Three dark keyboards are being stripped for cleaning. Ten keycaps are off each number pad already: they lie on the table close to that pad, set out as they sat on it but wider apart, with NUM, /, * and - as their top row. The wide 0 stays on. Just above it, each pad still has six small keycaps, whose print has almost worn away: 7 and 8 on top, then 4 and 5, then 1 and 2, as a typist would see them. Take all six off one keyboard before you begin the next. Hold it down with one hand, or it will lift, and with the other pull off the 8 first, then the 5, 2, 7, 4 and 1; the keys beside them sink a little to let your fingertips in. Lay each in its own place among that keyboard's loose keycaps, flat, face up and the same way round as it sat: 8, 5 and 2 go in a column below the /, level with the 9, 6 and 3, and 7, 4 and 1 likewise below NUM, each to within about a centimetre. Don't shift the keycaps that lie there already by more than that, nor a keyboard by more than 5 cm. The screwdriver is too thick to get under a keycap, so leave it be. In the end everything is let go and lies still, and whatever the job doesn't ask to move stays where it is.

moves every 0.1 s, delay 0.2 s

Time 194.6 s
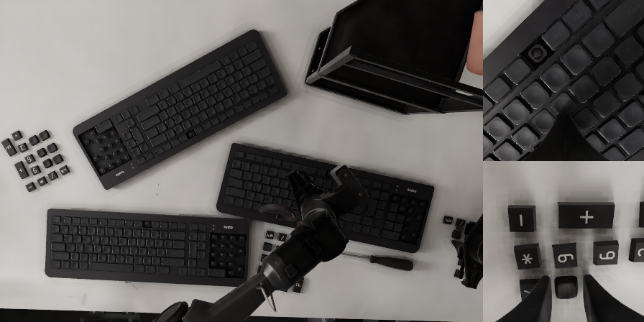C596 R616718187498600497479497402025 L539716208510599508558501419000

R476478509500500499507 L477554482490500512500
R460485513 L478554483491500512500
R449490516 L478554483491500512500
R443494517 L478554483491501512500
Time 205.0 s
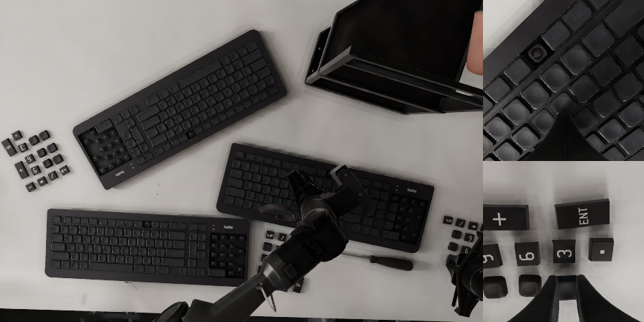C596 R613717174498600498479498402015 L539716208510599509558501419000

R500501501500500499504 L477554482490500512500
R500503502 L477554483491501512500
R499502501500500499514 L477555483491501512500
R499501501500500500509 L478554483491501512500
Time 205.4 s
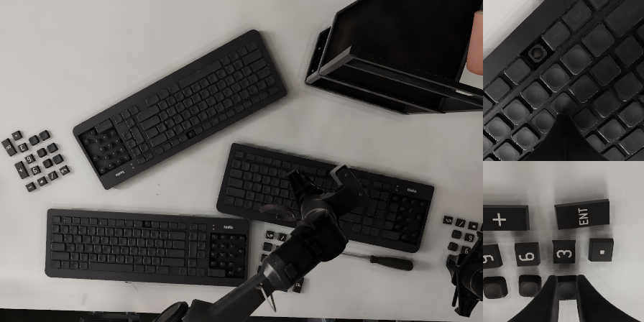C596 R613717174498600498479498402015 L539716208510599509558501419000

R498493501 L478554482491500512500
R496484501 L478554482491500512500
R485481512500500500507 L478554483491501511500
R475481522500500499507 L477554483491500512500
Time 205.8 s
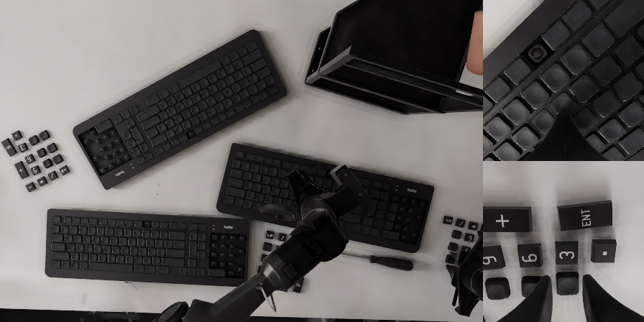C596 R613717174499600499479499402024 L539716208510599509558501419000

R459488536 L477554483490500512500
R448492545 L476554482490501512500
R442496551 L477554483491501512500
R440499551 L478554483491501512500
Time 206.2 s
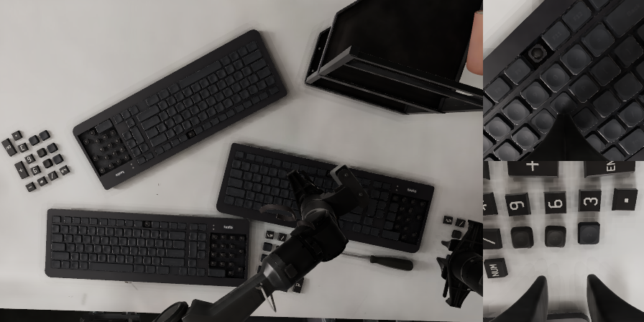C596 R603712183499600499480499402031 L539716208510599509558501419000

R449503542 L478554482491500512500
R458507533 L478554482491500512500
R476510517 L478554483491500512500
R490511507 L477554483491500512500
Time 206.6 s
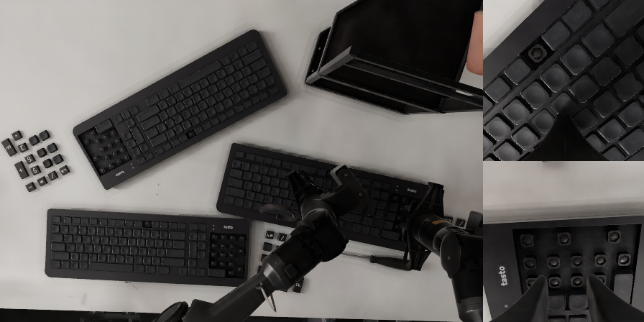C596 R585712200499600500480500402031 L539716208510599509558501419000

R498511501 L477554483491500511500
R500511501 L477554483491500512500
R500508501 L477555483490501512500
R500505499 L477555482490501512500
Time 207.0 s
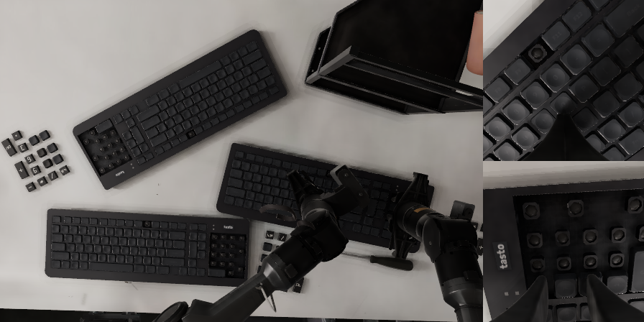C596 R581716203499600498479497402031 L539716208510599509558501419000

R500505499 L477554482491501512500
R500505499 L478554483491500512500
R499505499 L478554483491500512500
R499505499 L477554483490500512500
R500505499 L478554483491501512500
R500505499 L478554482491501512500
R500502500500500500469 L477555482491501512500
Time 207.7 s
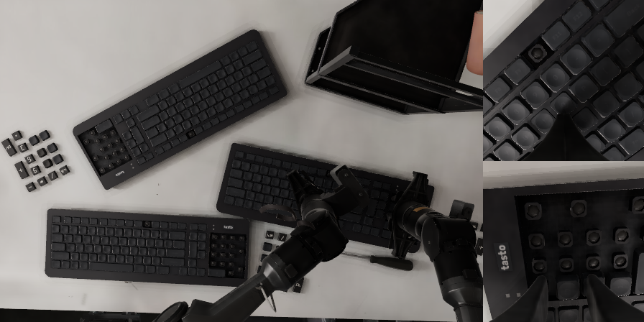C596 R581716203499600498479498402031 L539716208510599509558501419000

R500500500500500500469 L477554483491500512500
R500501502501500500484 L477554483491500512500
R500501501500500500486 L477554483490501512500
R500501501500500500486 L477555483490500512500
